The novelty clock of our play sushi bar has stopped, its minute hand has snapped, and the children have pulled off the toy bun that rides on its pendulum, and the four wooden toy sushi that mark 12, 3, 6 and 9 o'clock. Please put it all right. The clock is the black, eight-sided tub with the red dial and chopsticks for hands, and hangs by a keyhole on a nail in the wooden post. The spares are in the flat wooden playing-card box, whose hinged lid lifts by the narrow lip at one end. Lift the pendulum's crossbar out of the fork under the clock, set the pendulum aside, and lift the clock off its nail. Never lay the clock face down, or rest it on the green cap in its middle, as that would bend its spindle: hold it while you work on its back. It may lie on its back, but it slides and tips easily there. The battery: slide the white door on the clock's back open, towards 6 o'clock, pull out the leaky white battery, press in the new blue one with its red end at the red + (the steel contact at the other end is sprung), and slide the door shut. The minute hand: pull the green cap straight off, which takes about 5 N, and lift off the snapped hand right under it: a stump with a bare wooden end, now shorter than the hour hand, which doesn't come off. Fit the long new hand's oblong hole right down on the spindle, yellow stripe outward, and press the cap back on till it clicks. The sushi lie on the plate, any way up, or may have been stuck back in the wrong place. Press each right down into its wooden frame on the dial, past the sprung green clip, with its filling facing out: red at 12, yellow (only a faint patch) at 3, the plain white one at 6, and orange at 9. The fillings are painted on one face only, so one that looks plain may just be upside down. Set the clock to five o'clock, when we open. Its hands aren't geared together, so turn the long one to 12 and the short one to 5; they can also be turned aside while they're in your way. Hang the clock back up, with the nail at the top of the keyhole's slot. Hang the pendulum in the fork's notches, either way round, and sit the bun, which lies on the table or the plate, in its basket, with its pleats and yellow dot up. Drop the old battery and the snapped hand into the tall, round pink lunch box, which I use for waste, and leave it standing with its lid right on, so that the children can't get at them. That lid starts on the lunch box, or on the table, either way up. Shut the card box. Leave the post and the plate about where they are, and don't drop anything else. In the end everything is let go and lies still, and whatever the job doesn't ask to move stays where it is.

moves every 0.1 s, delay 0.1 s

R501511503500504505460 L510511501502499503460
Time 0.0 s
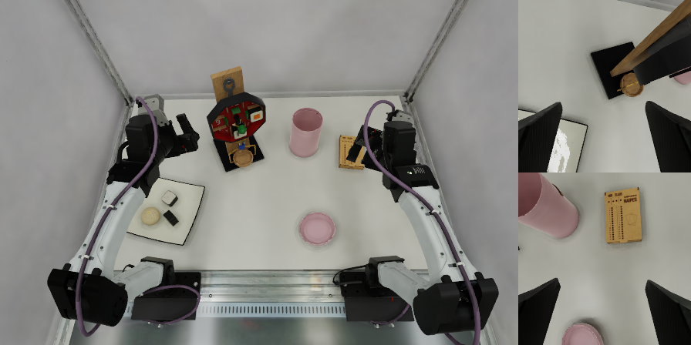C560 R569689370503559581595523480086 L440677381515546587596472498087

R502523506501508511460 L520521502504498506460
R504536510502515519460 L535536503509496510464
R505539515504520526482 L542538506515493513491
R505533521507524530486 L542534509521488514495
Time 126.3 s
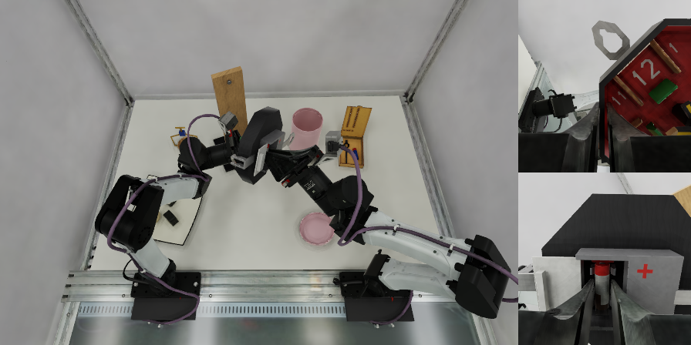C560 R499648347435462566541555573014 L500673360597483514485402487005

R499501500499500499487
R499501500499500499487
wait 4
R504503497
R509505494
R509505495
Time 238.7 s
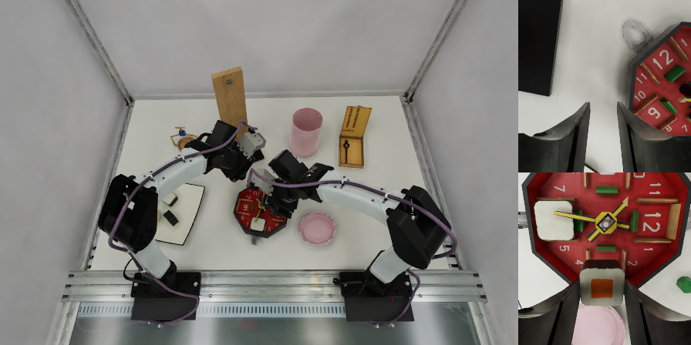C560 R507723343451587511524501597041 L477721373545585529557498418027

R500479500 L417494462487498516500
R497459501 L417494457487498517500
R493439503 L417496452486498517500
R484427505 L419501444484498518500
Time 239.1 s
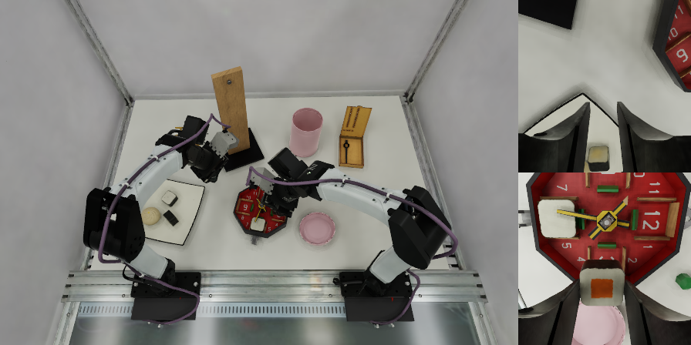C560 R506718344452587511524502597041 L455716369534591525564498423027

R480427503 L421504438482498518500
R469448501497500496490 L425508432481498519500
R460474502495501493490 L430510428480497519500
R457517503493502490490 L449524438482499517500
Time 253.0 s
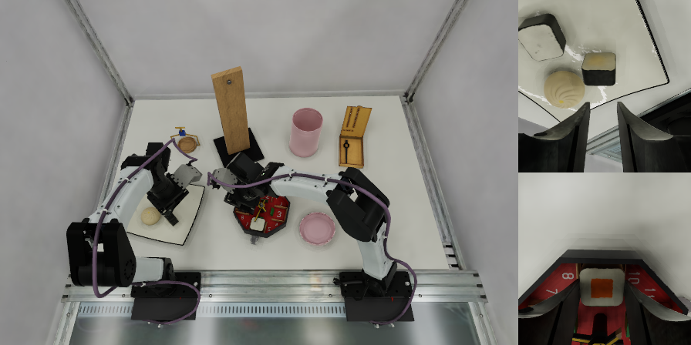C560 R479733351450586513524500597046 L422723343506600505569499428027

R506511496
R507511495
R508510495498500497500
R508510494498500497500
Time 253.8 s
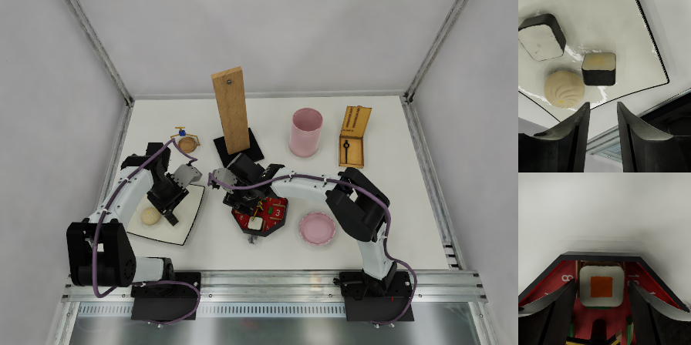C560 R478734352448584513524499597050 L422723343506600505569499428027

R501495501500500499500
R500487501501500501500
R500479501502500502500
R500480501
R500482501
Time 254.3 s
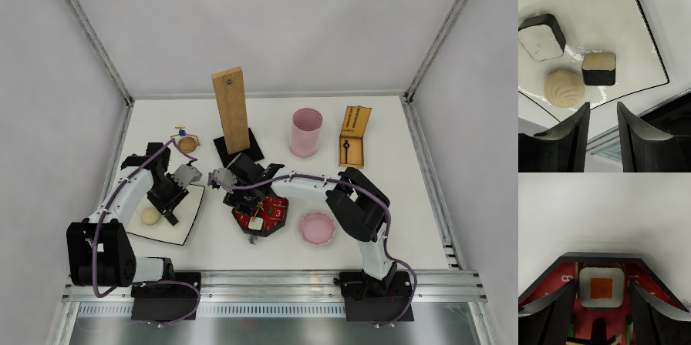C560 R478733352448584513524499597050 L422723343506600505569499428027

R500485500501500501500
R501486500
R501486500
R500487500501500501500
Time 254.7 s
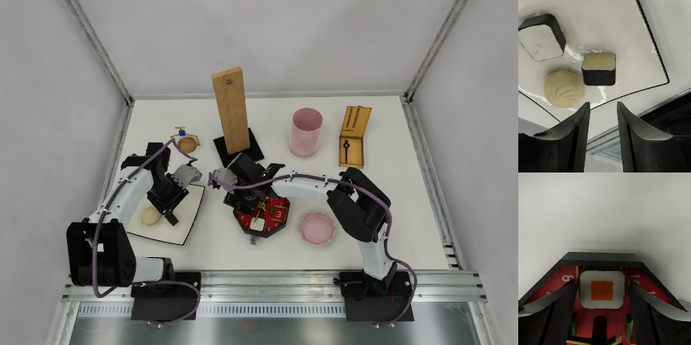C560 R478733351449585513524500597050 L422723343506600505569499428027

R501487500
R501488500501500500500
R502481499
R503474499500500500500
R503466498
R502458499500500500500
R502451501500502500500
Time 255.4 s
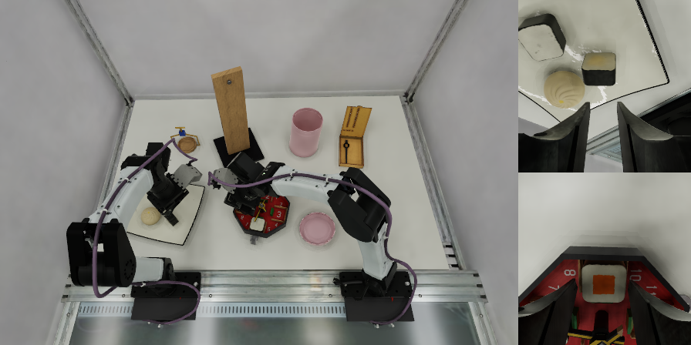C560 R480731351451587511524501597050 L422723343506600505569499428027

R504448501499505499500
R512452502497515496500
R521457501494525492500
R528463499492532490500
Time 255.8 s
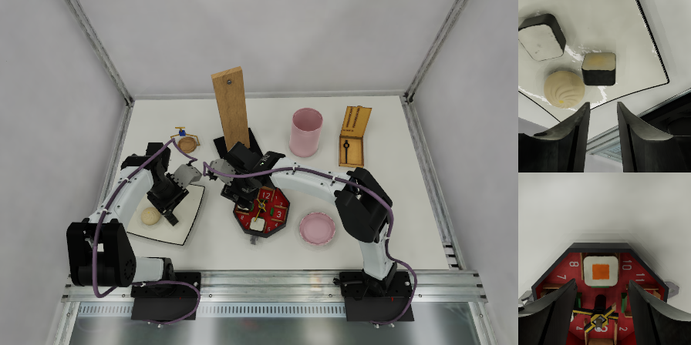C560 R479722352454588513529501596050 L422723343506600505569499428027

R531467498491536488500
R532474495491538488500
R532479492490539487500
R530488488490540486500
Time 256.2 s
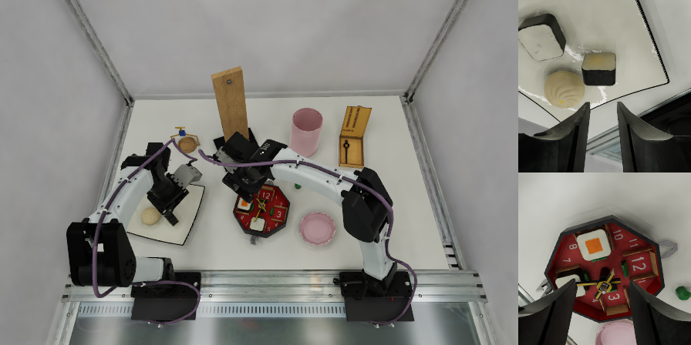C560 R486713353468593519560504580050 L422723343506600505569499428027

R527495486490540486500
R521509488492533488500
R516521488494525490500
R510517491496515493500
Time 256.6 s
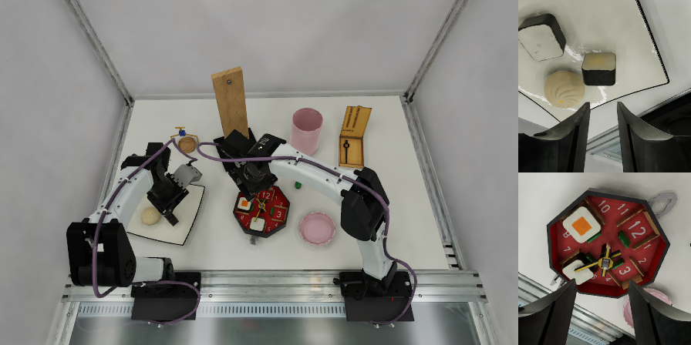C560 R491713351483597519582502558050 L422723343506600505569499428027

R508512493498509494500
R504506496499505496500
R504502497500504497500
R504501496500503497500
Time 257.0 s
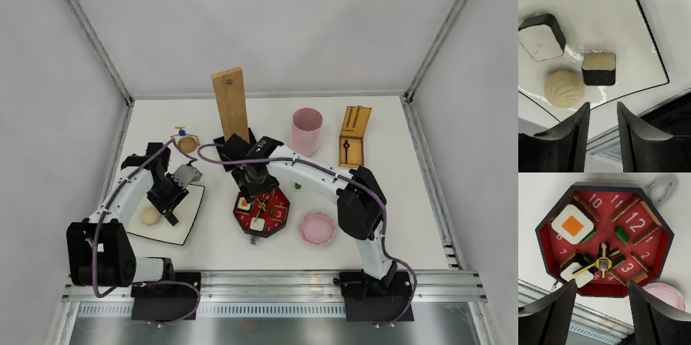C560 R492716350487597518585502552050 L422723343506600505569499428027

R504501496500502497500
R504501496500502497500
R504501496500501497500
R504501496500501497500
R504501496500501497500
R504501496500501497500
R504501496500501497500
R504501496500501497500
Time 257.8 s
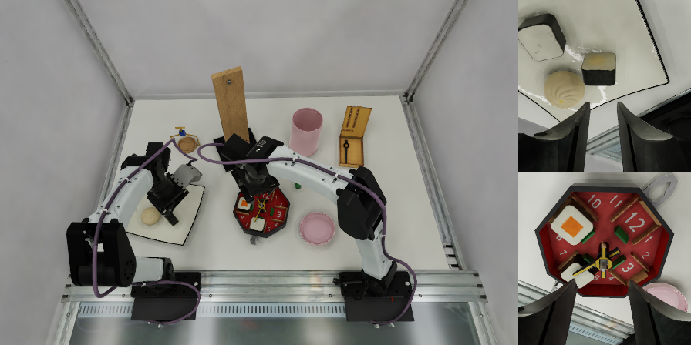C560 R492716350488597519586501551050 L422723343506600505569499428027

R503501496
R502501496
R501501496
R501501496
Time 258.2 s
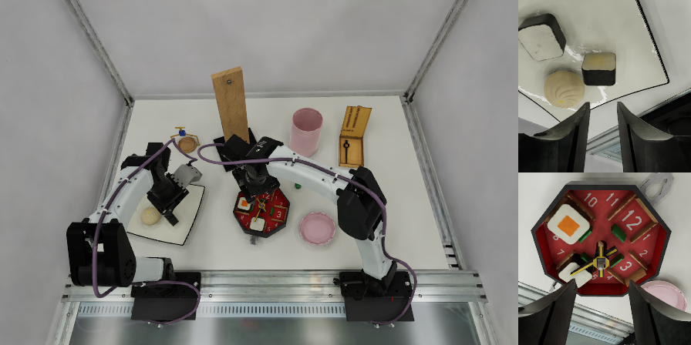C560 R493716350489597520587500550050 L422723343506600505569499428027

R501501496
R501501496
R501501496
R501501496
R501501496
R501501497
R501500498
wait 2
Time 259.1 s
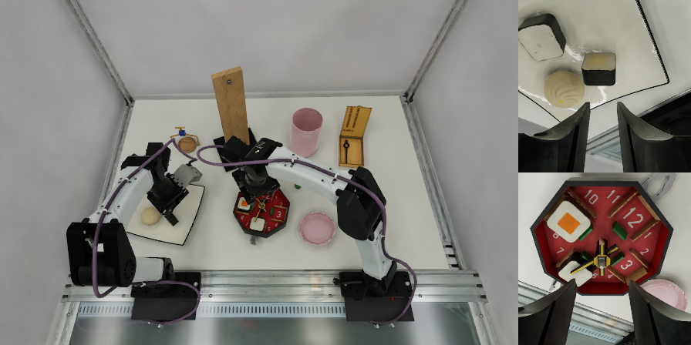C560 R493716349490598519586499551050 L422723343506600505569499428027

hold
R500509498499500501484
R500516497499500501484
R499520497500500502488
R494515501501500504500
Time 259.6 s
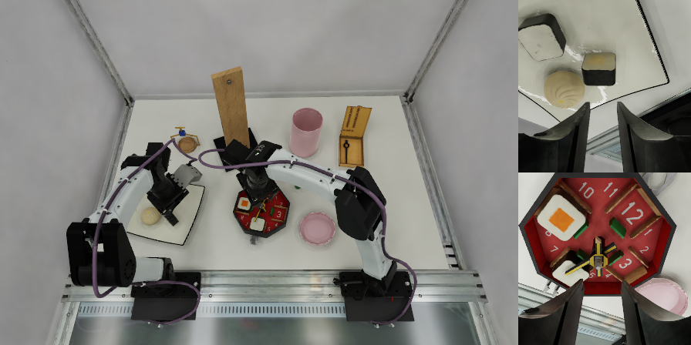C560 R495720348493598517586498550035 L422723343506600505569499428027

R489509504503500506500
R487505505503499507500
R488503504503499506500
R490503503502499505500
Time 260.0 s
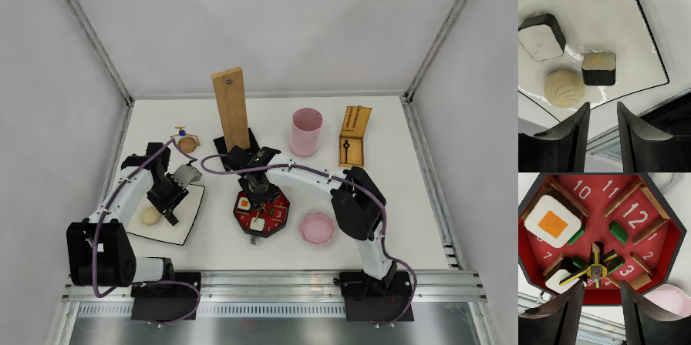C560 R495726347493598517586498550035 L422723343506600505569499428027

R490503503502499505500
R491505503502499505500
R492506502502499504500
R492503502501499504500
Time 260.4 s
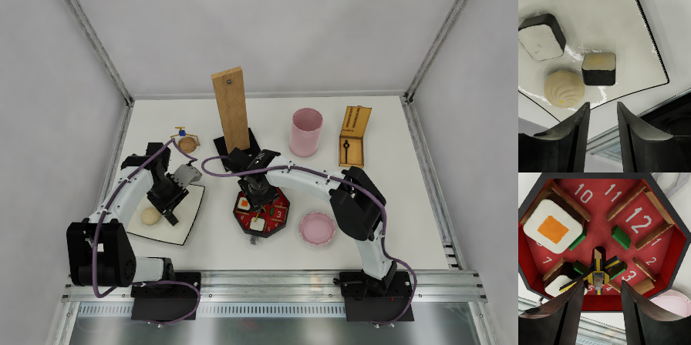C560 R495727347492598517586498551035 L422723343506600505569499428027

R491499503502499504500
R491499503501499504500
R491499503501499504500
R491499503502499504500
R491499503502499504500
R491499503502500504500
R491499503501499504500
R491499503502499504500
R491499503502499504500
R491499503501499504500
R491499503501499504500
R491499503502500504500
R491499503502499504500
R491499503501499504500
R491499503501499504500
R491499503501499504500
R491499503502499504500
R491499503502499504500
R492499503501500504500
R492499503501500504500
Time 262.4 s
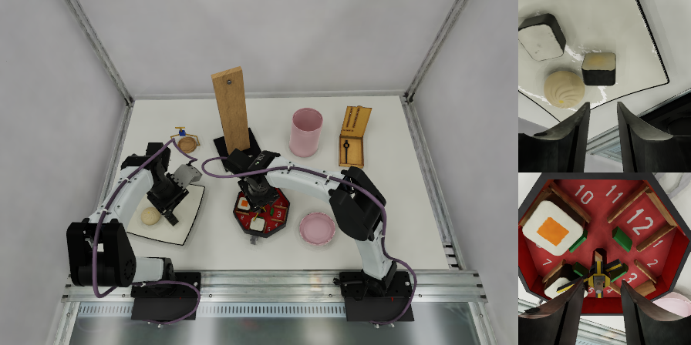C560 R495728347492598517586498551035 L422723343506600505569499428027

R493499502501500503500
R493499502501500503500
R494499502501500503500
R494499502501500503500
R494499502501500503500
R494499502501500503500
R494499502501500503500
R495499502
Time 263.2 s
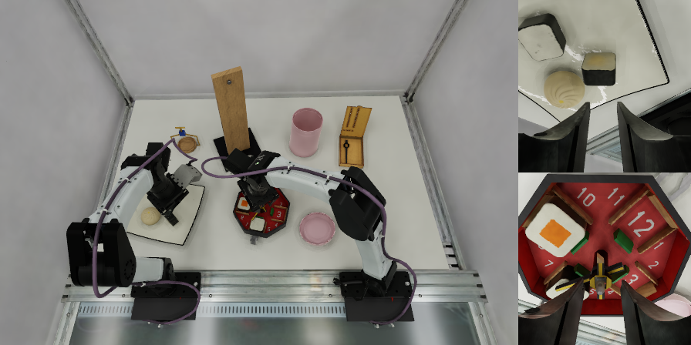C560 R494728348490598518586499551035 L422723343506600505569499428027

R496499501
R498499500
hold
hold
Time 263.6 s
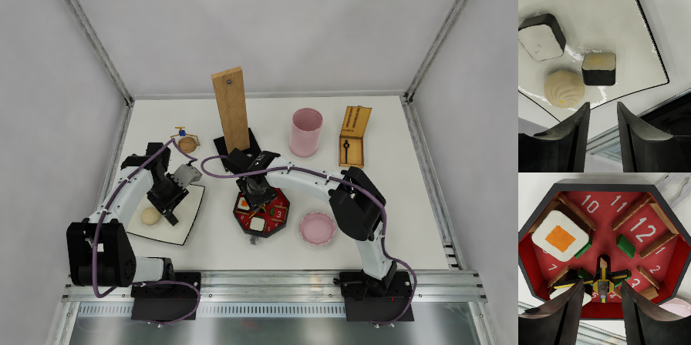C560 R493728348489597519586500551035 L422723343506600505569499428027

hold
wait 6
R501500498499500500465
R501500499499500500465
R501500500499500499477
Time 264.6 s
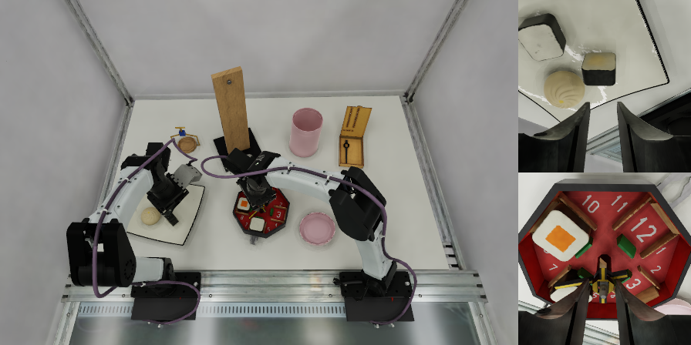C560 R493728348488597519586501551021 L422723343506600505569499428027

R501499500500500499480
R501499500500500499480
R501499500500500499480
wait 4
R497494503501500501490
R493488506502500503490
R493488506502500502490
R494489505
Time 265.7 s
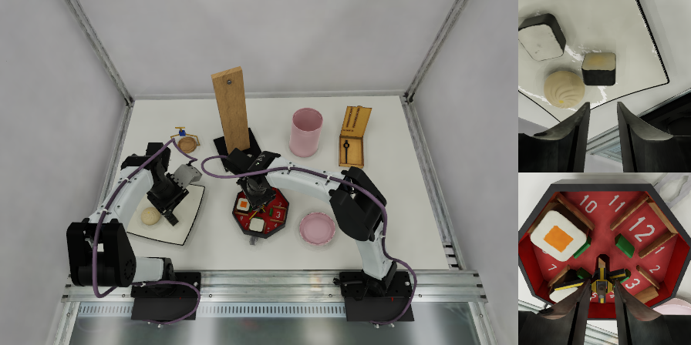C560 R492727348488597519586501551021 L422723343506600505569499428027

R495491504
R496494503
R497494503
R497494504
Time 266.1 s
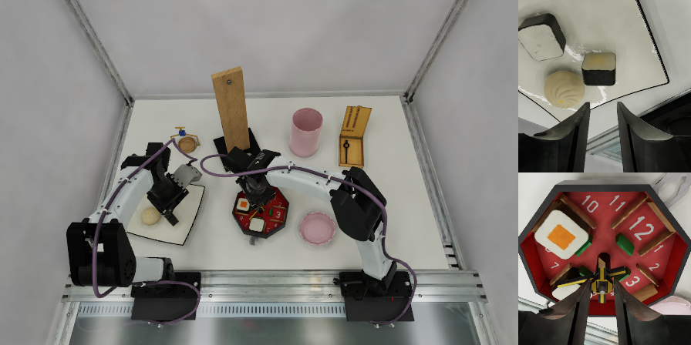C560 R492726348488597519586501551021 L422723343506600505569499428027

R497494503501500501490
R498494503
R498494503
R497493503
R497491503
R497488503
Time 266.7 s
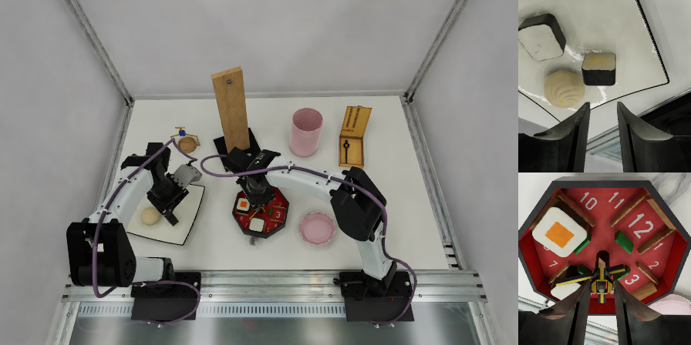C560 R493726348489598518586501551021 L422723343506600505569499428027

R497485503501500501490
R498482503
R498481503
R499482502
R500483501501500501490
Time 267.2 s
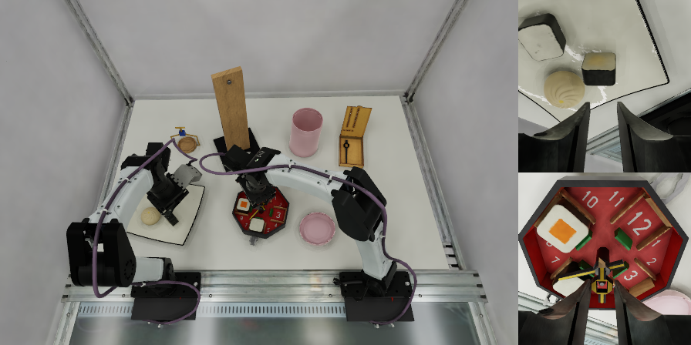C560 R493724347489598518586500551021 L422723343506600505569499428027

R499482502501500501490
R498483503
R497486503
R497489503
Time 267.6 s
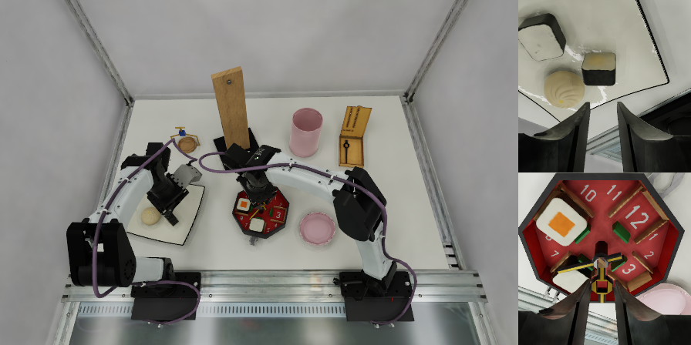C560 R494722347491598517586500551021 L422723343506600505569499428027

R497490503
R496490504502500503490
R496490504502500503490
R496490504502500503490
R496490504502500503490
R496490504502500503490
R496490504502500503490
R496490504502500503490
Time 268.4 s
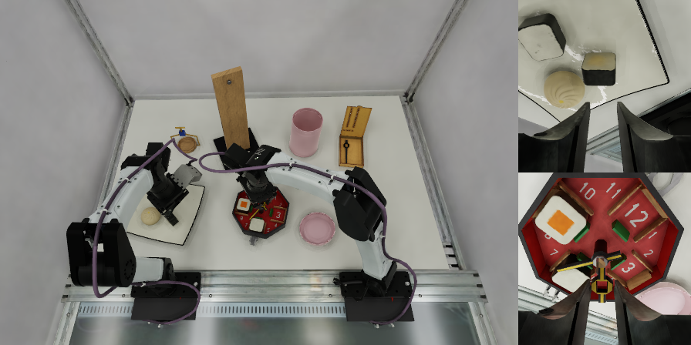C560 R494722347491598517586499551021 L422723343506600505569499428027

R497491503502500502490
R498493502
R500495501
R500497501
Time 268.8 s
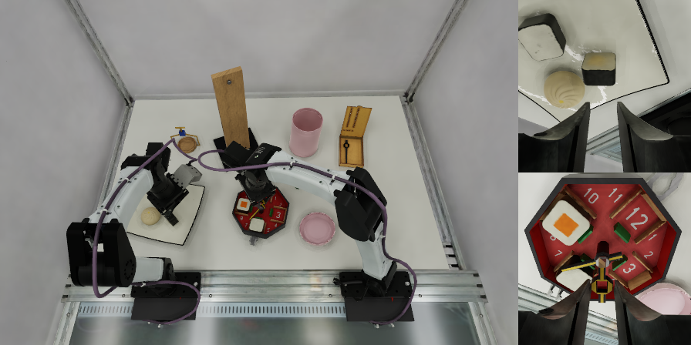C560 R493720348489598518586500551021 L422723343506600505569499428027

hold
R500498501
hold
hold
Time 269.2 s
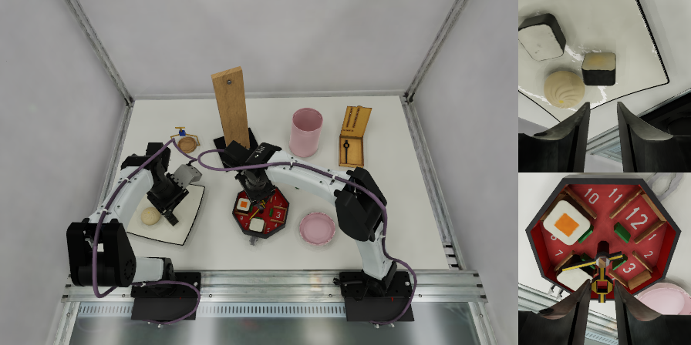C560 R493720348489598518586500551021 L422723343506600505569499428027

hold
R501491500
R501484500
R502474501
R505468500
R521461505
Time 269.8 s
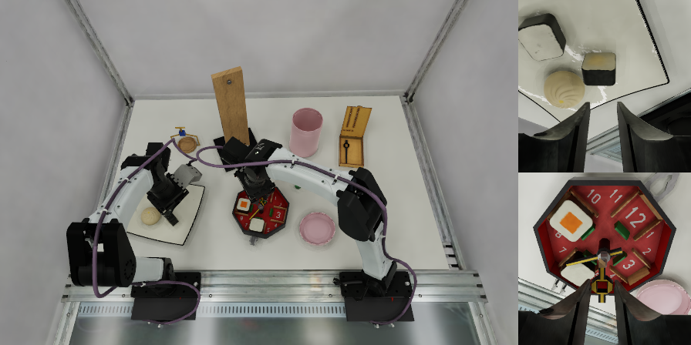C560 R492713349487597519586501551021 L422723343506600505569499428027

R536456511
R549457522
R558460535
R559470543500500498490
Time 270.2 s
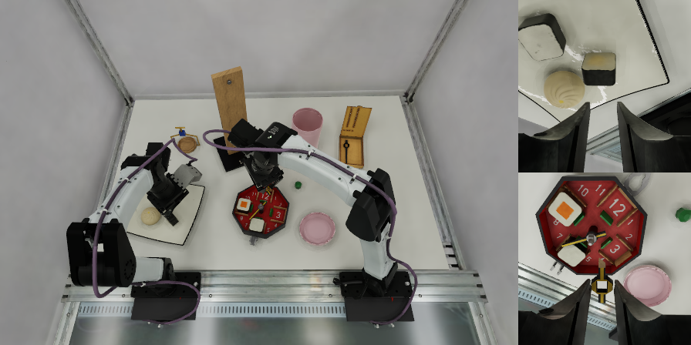C560 R499700353486597521587502549021 L422723343506600505569499428027

R556478545502500499490
R551485548504500500490
R545486553507501502490
R540488560510502504490
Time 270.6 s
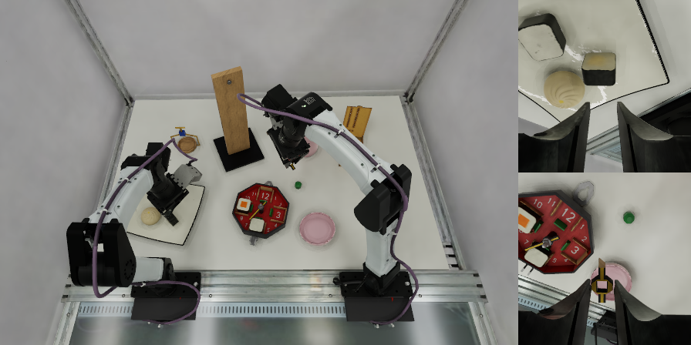C560 R518691370487595527590501543021 L422723343506600505569499428027

R536492566512503504490
R529500572513503505490
R522507579513504505490
R514516584513504505490
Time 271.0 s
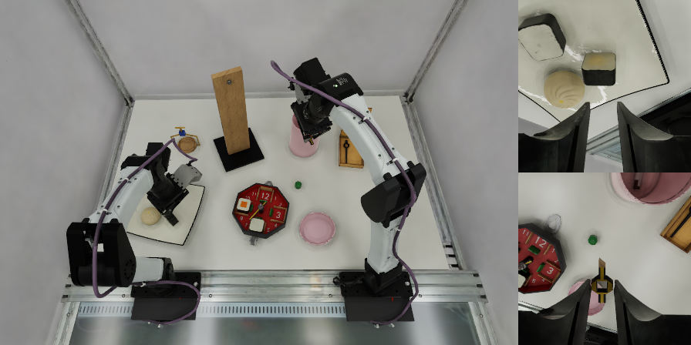C560 R531685388485590540593499536021 L422723343506600505569499428027

R510521587513504505490
R501527578510503504490
R495531569508501503490
R493534547505499502490
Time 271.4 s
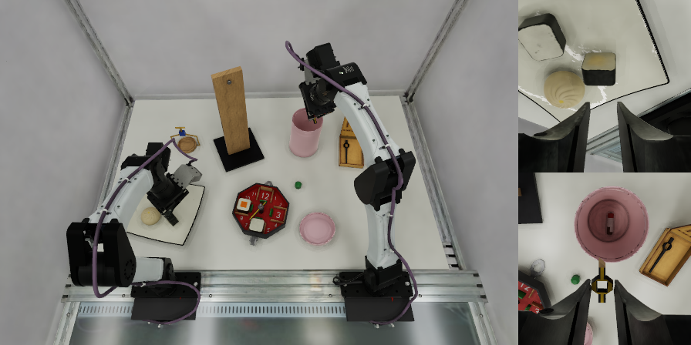C560 R534689409484585550595499531021 L422723343506600505569499428027

R494537529502498501490
R498538516
R499536513
R500522513504499502490
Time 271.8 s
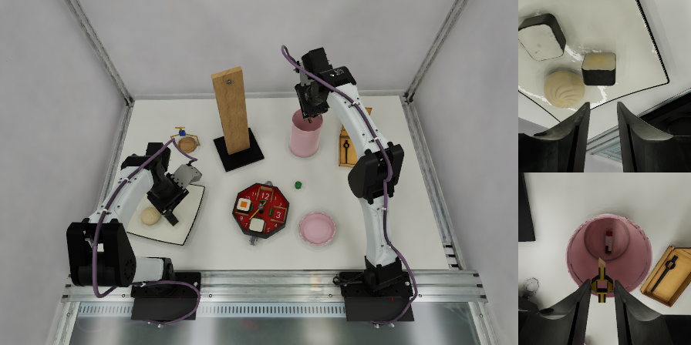C560 R532702412485587547595499531021 L422723343506600505569499428027

R500505514507499503490
R500492515508499503490
R501490513507499503490
R502494510505499502490
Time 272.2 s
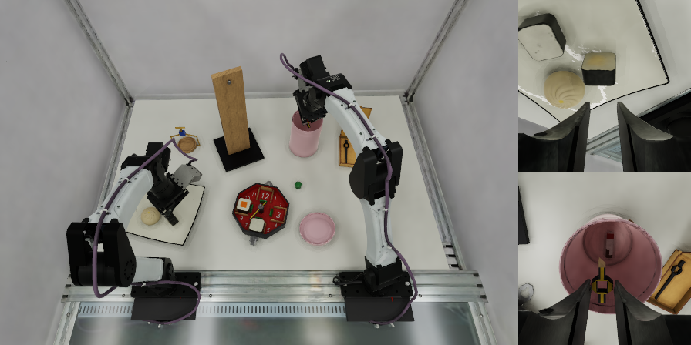C560 R532704413485586548595500531021 L422723343506600505569499428027

R502496509504499502490
R502497509504500502490
R502497509504500502490
R502497509504500502490
R502497509504500502490
R502497509504500502490
R502497508504500501490
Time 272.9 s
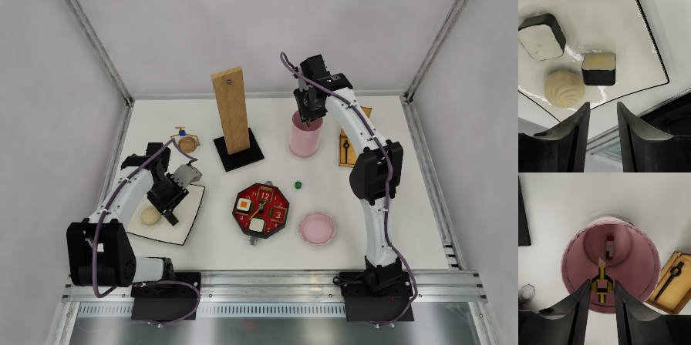C560 R532703415483585550595500531021 L422723343506600505569499428027

R502499505
R501501502
R500502500
R501503499
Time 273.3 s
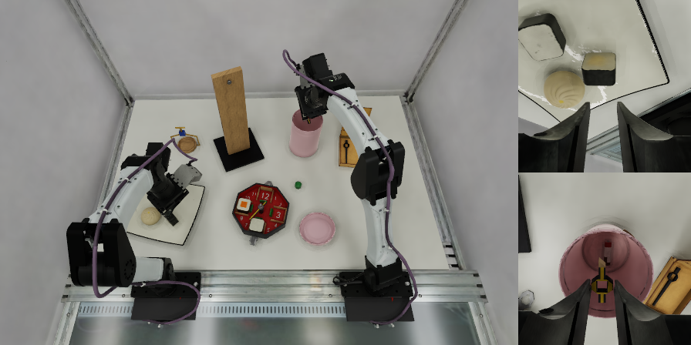C560 R532702416483584552595500531021 L422723343506600505569499428027

R501503499
R501503499
R501503499
R501503499
R501503499
R501503499
R501503499
R501503499499499500514
R501502499499499500514
R500501499499499500513
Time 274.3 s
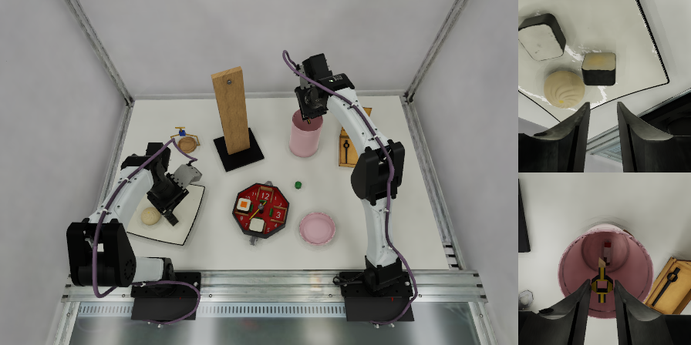C560 R532703416483584552595500532032 L422723343506600505569499428027

hold
hold
hold
hold
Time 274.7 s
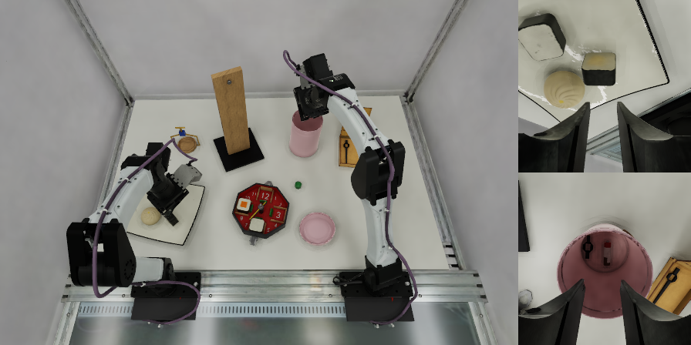C560 R532703416483584552595500532034 L422723343506600505569499428027

hold
hold
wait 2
L500502501505500494526
L499504502511500489526
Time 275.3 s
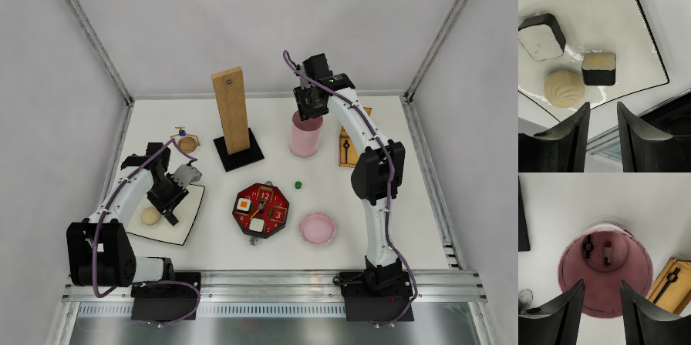C560 R532703416482584551595500532034 L422723343507600505570499428034

L500506502516501483519
L502505506520502480500
L506505511521505480500
R500502500 L508507514520506482500
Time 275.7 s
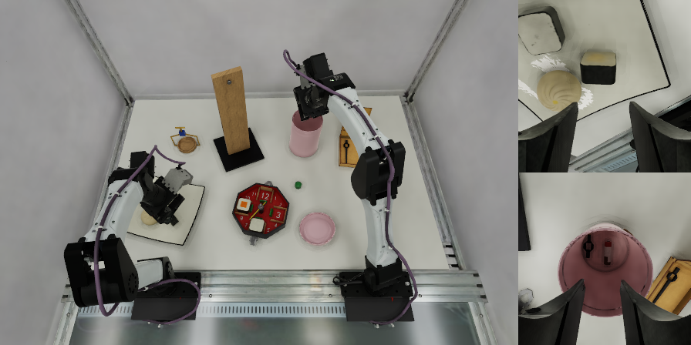C560 R532702416482584551595500532034 L419725341518597516573498432053

R500502500 L509506513515507486500
R500502500 L509505513512506491500
R500502500 L508504512509506494500
R500502501 L507507510507504496500
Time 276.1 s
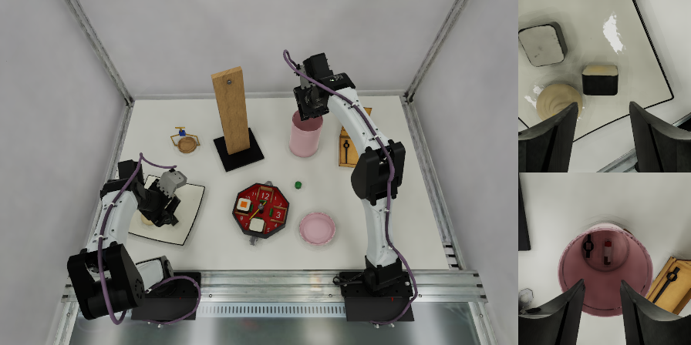C560 R532702416482584551595500532034 L420727342529592526572497430053

R500502501 L506507507505503496500
R500502500 L505505507505503497500
R500503500 L504503507504503497500
R500503500 L504502506504502497500
